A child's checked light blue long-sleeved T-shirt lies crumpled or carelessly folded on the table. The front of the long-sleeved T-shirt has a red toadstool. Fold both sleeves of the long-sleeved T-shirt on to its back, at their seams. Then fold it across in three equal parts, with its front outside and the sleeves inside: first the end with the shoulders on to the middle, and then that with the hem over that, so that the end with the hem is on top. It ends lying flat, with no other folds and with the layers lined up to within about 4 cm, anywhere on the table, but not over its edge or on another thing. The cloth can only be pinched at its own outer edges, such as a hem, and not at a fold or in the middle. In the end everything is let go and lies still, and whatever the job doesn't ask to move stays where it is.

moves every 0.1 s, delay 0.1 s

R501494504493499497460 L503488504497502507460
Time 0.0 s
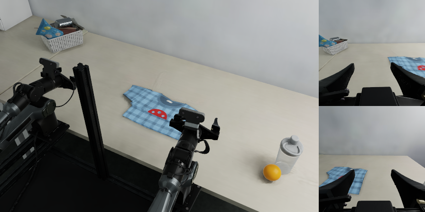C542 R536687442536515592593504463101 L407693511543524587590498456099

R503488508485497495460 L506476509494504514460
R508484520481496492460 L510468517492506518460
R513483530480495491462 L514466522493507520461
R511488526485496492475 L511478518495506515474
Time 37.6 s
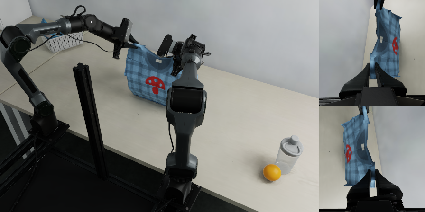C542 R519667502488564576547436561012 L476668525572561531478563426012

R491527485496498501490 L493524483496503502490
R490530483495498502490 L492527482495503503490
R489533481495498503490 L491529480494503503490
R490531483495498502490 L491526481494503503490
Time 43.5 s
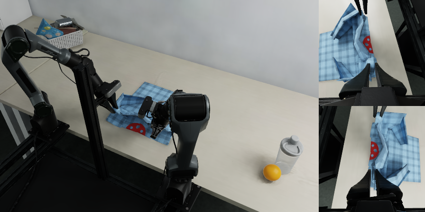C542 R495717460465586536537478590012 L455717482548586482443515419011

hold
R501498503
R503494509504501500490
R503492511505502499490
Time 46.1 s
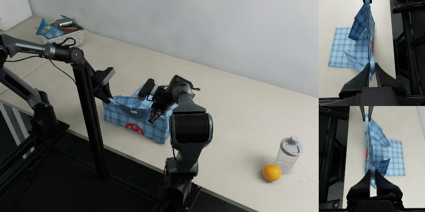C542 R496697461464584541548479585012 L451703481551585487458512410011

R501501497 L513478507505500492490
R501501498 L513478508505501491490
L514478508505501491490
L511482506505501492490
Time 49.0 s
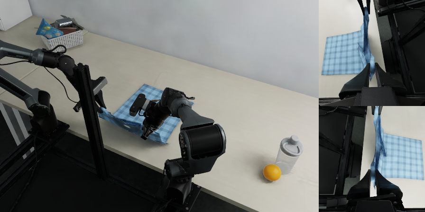C542 R489703445461587530541488590012 L446703467552584481447514416011

R499502499 L497504500
R499502499 L497504500
R500503499 L497504500
R500502500 L497504500
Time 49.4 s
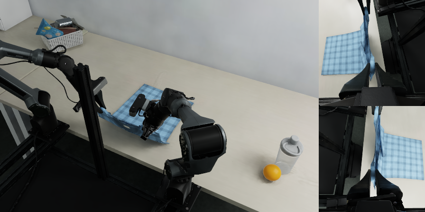C542 R489704444461587530541487590012 L446703467551584481447514416011

L498503500
hold
hold
hold
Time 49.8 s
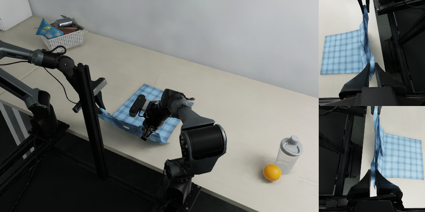C542 R489704444461587530541487590012 L445704467551584482447514416012

R506494512499501501490 L507494512498498500490
R513488524499504503490 L513488524497495500490
R513485526498504503490 L515485526497496500490
R514487529497504504490 L518486528495496500490
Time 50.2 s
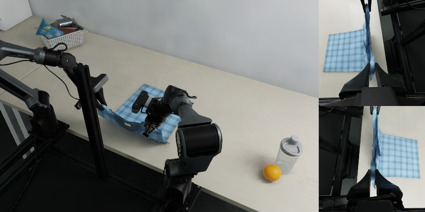C542 R491702449461586532543486589012 L447702472552584483451513414011

R515490532495504504490 L519489531494495501490
R516492532495504504490 L519491529494496501490
R516497533495504503490 L520496531495495502490
R517502534494505503490 L520500533495495503490
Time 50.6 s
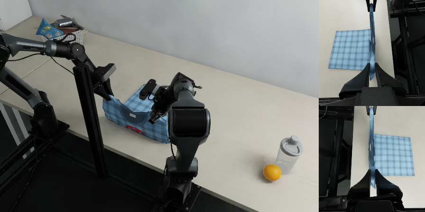C542 R497699460461587531549491587012 L453700483552584483457508410012

R517504533494505503490 L519502532494495503490
R517509533494505503490 L519508532495495503490
R517514533495505502490 L520513532496494503490
R516516531495505501490 L519515530497494503490
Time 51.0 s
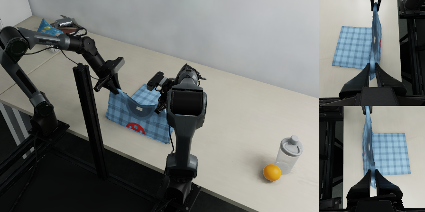C542 R502702471462588529554496584012 L459702494549585483463502407011

R515520530496506500490 L519519528499494504490
R515524531497506499490 L519523529500493504490
R515526529497506498490 L518524527501493504490
R513530527497506497490 L516529525501494505490
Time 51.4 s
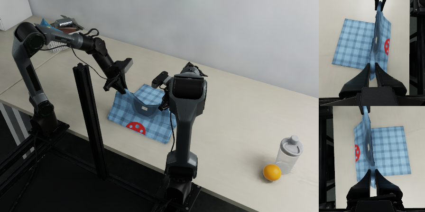C542 R506709480464590525558500581012 L464709502545588484469499405011

R512534525496506496490 L515533522502494506490
R511533522496506495490 L513533520502495507490
R509536517496504495490 L511535515502496508490
R506539513495503494490 L508538512503497508490
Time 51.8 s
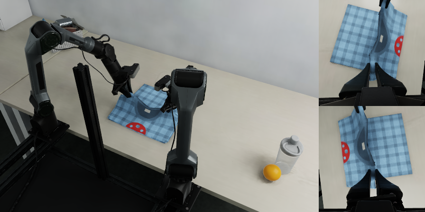C542 R510720487469592524563501578012 L468721509539591488476498403012

R505539510495503494490 L507537510503497508490
R504525507497502496517 L505524507502498505517
R503512505499501498517 L504510505501499502517
R502503504500501500512 L503502503500500500512
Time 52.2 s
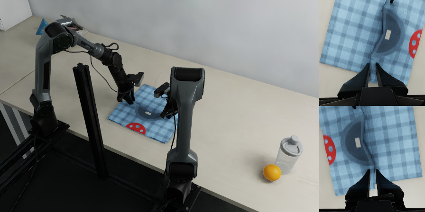C542 R511731489475595520565501576021 L469731511532594491479498402020

R501501503 L503500502
R500501503 L503500502
R500501503 L503500502
R500501502 L500485502500499500513
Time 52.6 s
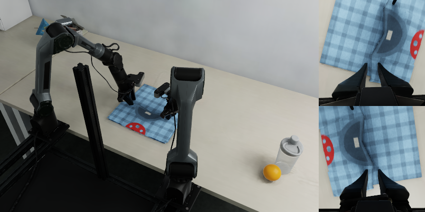C542 R511731490475595520565501576027 L470732512532594491479498402026

L497470501500498500513
L496465500500498500507
R500482505500500500513 L487460500500493498500
R499464509500499500513 L478458501500487497500
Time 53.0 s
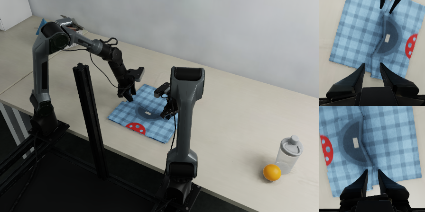C542 R511731491475595521565501576030 L470724512533594493481499402039

R499465521500497499506 L471460501500483497500
R499473530500494498500 L468466500499482497500
R499485530500494498500 L471474499498484498500
R498494530499494499500 L473477499498485498500
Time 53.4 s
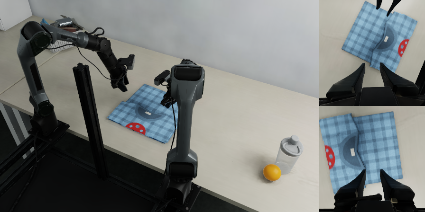C542 R511721500476594523564498577039 L462710513538593500498501400039

R498498532499493499500 L473476500499485498500
R498498535499493498500 L473476500499485498500
R498500537499493498500 L472475500499485498500
R498501536499494498500 L472476499499485498500
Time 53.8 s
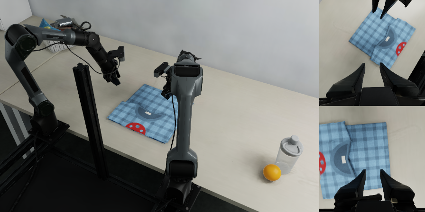C542 R511720513475594522558497581039 L455702513541591507515501401039

R498502533499495499500 L473478499499486498500
R499502521499496499500 L480486499499490499500
R499506515499498499500 L483489499499491499500
R499508513 L485490498499492499500
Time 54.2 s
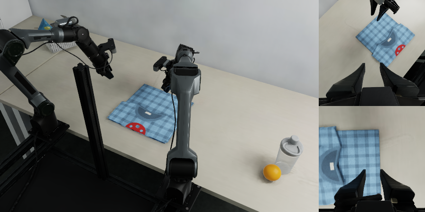C542 R510721524475594521555496584039 L448694514542590513528500404039

R499509513 L485490498499492499500
R499508511 L486491498499494500500
R500506508 L488493499499495500500
R500504506 L490495499499495500500
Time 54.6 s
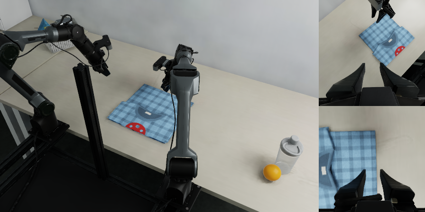C542 R509725529475595521555496584039 L445691513543589516535499406039

R500503505 L491494499500496500500
R500503505 L492494499500496500500
R500503505499498499500 L492494500500496500500
R500503504 L493494500500496499500
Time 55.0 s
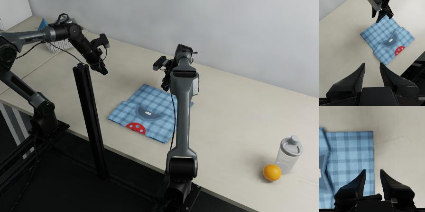C542 R509726532475595521555496584039 L442689513542589517539499408039

R500502501 L494495500
L496497500
L497498499
R500499498 L497499499
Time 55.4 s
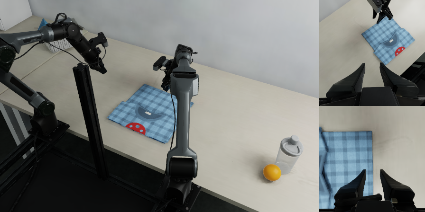C542 R509727533475595520554496584039 L441688513543589518541499409039

R500499498 L498499499
L498499499
L498500499
hold
hold
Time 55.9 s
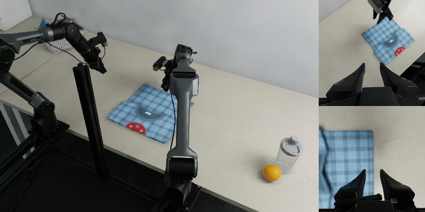C542 R509727533475595519553497585039 L441688513543588519541499409039

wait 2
R499506500499500500500
R500512500498499501500
R500516500
R500517499497499501500
R499515499
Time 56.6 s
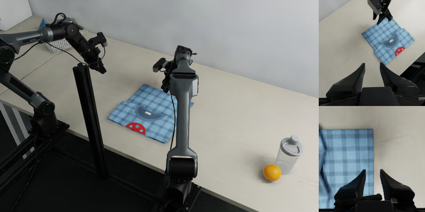C542 R509730533475595518553498585039 L441688513543589518542499409039

R499512500498499501500
R499510500
R499510500498499501500
R499509499
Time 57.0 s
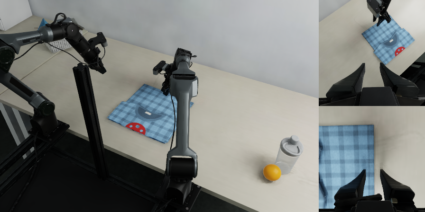C542 R509734533475596515553500585039 L441688513543589518542499409039

R499508499
R499505499500500501481
R499504499500500501481
R499504499500500501490
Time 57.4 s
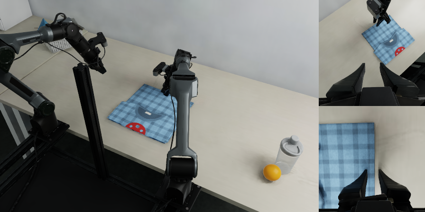C542 R509735532475596514552501585026 L441688513543589518542499409039

R499503499
R499503499
R498503499
R499502500500500501486
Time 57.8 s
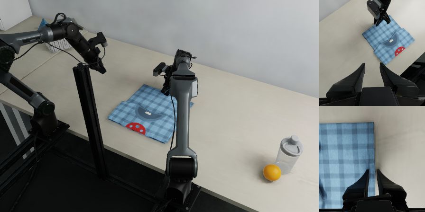C542 R509736532475596514552501585021 L441688513543589518542499409039

R499502500500500500486
R500503499499500500494
R500502500
R501502500
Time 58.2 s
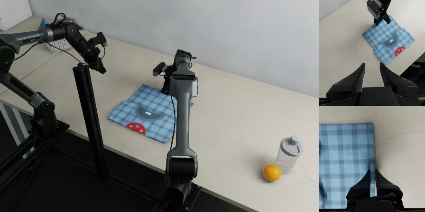C542 R509735532474596514552501585012 L441688513543589518542499409039

R500502500
R500502500
R500502499
R500502499
hold
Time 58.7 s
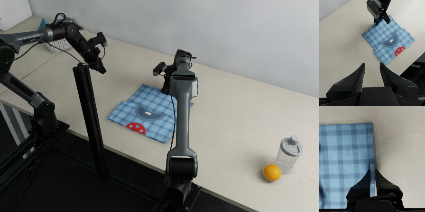C542 R509735533474595515552501585012 L441688513543589518542499409039

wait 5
R499479494502500499490
R497458490505500499490
R492441484507499499490
R489428483510499498490
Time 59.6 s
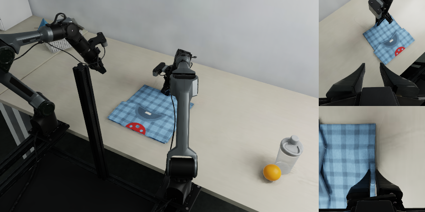C542 R508732529474596513552502585012 L441688513543589518542499409039

R483427479511499497490
R480432475511499497490
R478439469514500495490
R477445465516500493490
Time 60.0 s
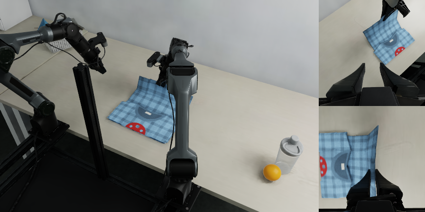C542 R503712520476595519550495586012 L441688513543589518542499409039

R477457465518500493490
R478467468518500493490
R481474471517500493490
R482482472517500493490
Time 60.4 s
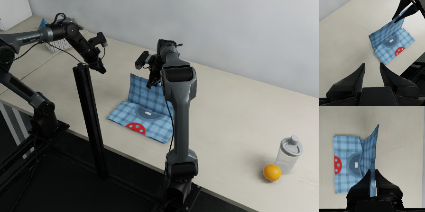C542 R495701506483593532547479586012 L441688513543589518542499409039

R481487471518500494490
R480490471518500494490
R480496473517500495490
R481502474516500496490
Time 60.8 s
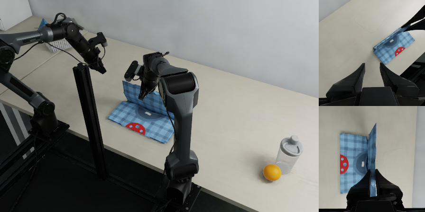C542 R488701494491589544544464582012 L441688513543589518542499409039

R481505475515500497490
R482510477510500500490
R482514479506499503490
R483516481503499505490
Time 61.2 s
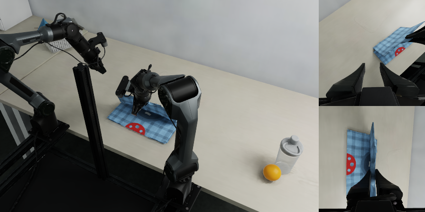C542 R483708483496585552540453579012 L441688513543589518542499409039

R484521484496499508490
R485526486491500511490
R487521491491499510490
R491512493495500507515
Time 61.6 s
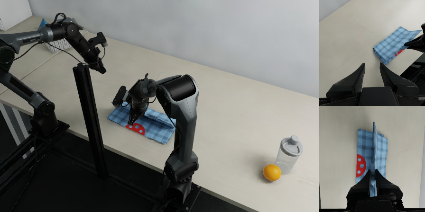C542 R479717477491589546543462582012 L441688513543589518542499409039

R492504496500500504515
R491513494499500502511
R489525492496500501500
R490522494496499501500
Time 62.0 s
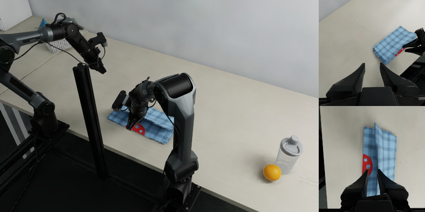C542 R478723474490591540544468584025 L441688513543589518542499409039

R496491498499501502515
R501461501502503504515
R513452500503510506507
R524454499504516508500
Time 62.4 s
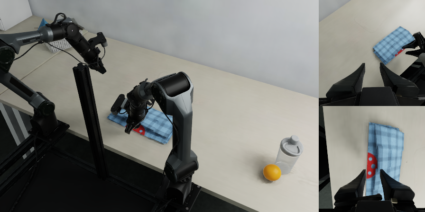C542 R478722471491593536545472585039 L441688513543589518542499409039

R533463497503520509500
R537470495502523509500
R527480495502517507500
R528480495502517507500
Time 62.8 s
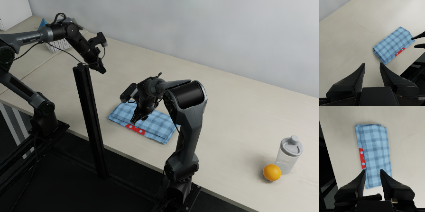C542 R488712471492592539563474573039 L441688513543589518542499409039

R531478494503519508500
R525481496502516507500
R527480495502517507500
R531478494503519508500
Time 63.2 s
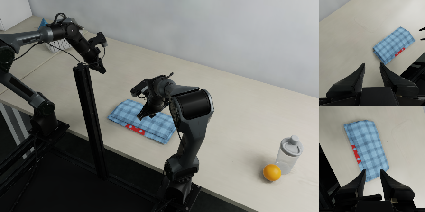C542 R497707469494591541576478561039 L441688513543589518542499409039

R525481495503516507500
R527480495503517507500
R531479494503519508500
R525481495503516507500
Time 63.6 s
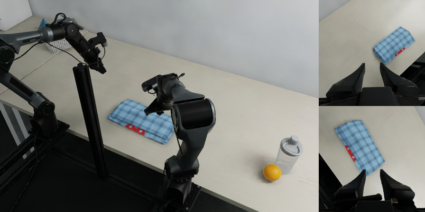C542 R506702467496591542588483545039 L441688513543589518542499409039

R526479495503516507500
R530477495503518507500
R524478498504514505500
R524477498505514505500
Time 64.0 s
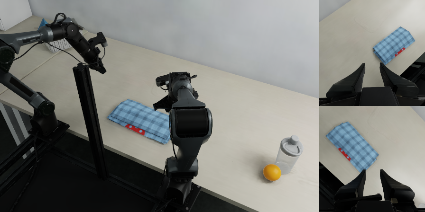C542 R516698465499591542596489526039 L441688513543589518542499409039

R524477498505514505500
R524477498505514505500
R516481499504509503500
R513483500504507503500
